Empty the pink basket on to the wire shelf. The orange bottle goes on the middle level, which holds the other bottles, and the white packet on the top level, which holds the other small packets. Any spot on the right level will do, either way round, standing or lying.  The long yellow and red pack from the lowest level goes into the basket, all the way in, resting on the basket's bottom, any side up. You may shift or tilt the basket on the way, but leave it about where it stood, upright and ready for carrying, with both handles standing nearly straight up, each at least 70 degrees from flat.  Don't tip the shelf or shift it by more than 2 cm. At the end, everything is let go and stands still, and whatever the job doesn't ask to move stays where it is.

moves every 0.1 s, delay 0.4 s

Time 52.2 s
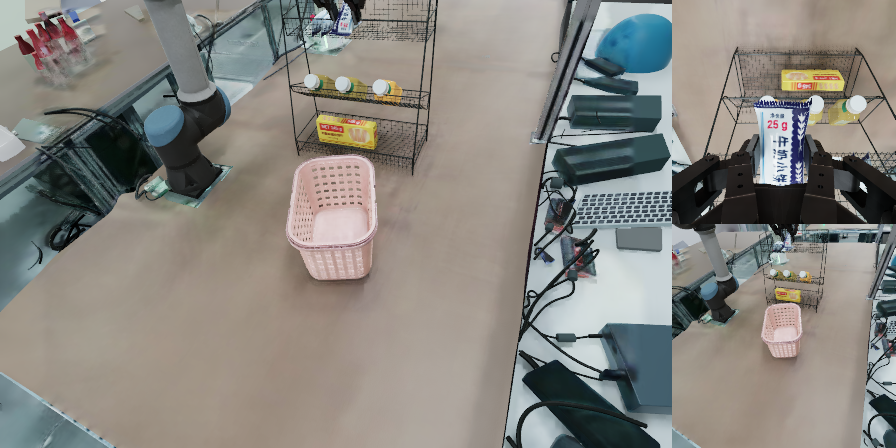C548 R498574464516591539408500538037

R535506578506500499490
R515504539
R505502509
hold
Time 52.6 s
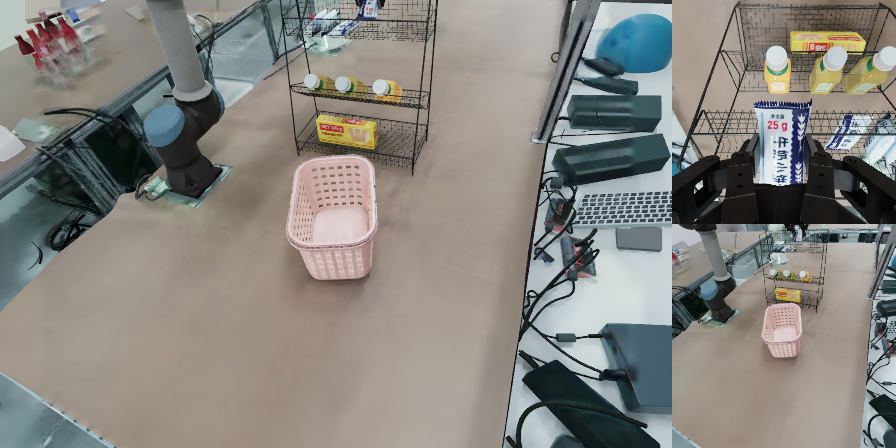C548 R515576491519588544408501538037

hold
hold
R501501499
hold
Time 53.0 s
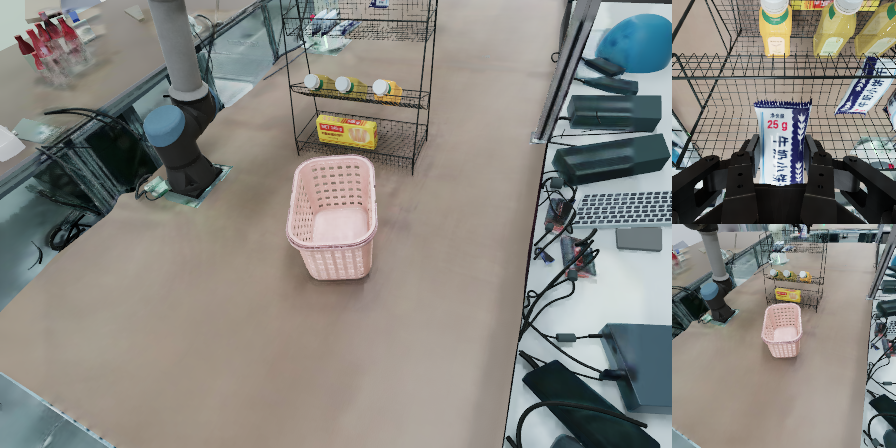C548 R522577505520586547408500538037

hold
R501507499
R500512499
R500517499
R499514500
R499514500
R499514500
R499516500
R499514500
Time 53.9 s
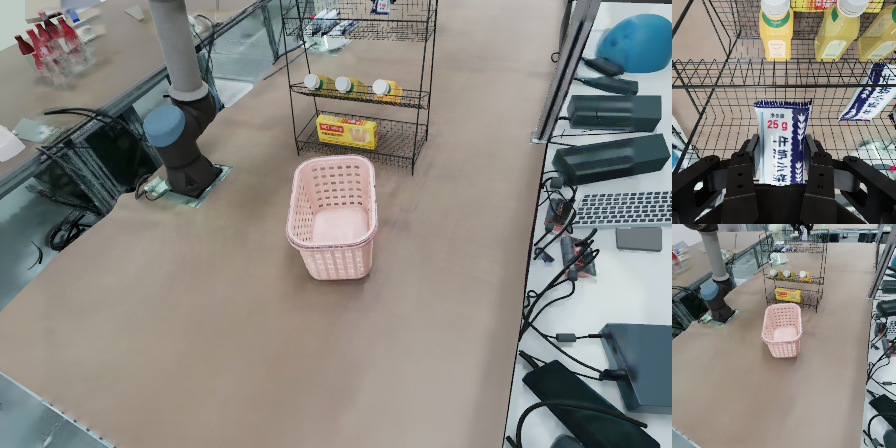C548 R522581505520586547408500538037

R498514500
R498514500
R498516500
R499513500
